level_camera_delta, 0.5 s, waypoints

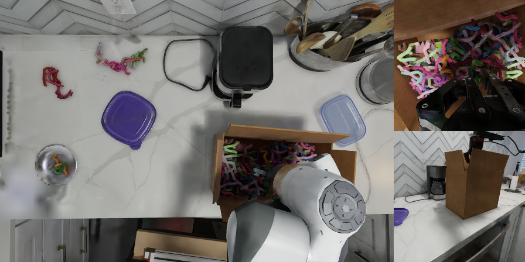R 207 724 -89, 0 100 0, -94 0 34, 18. Camera 967, 3 100 3, 100 -3 0

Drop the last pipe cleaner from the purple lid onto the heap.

R499499502499499500482
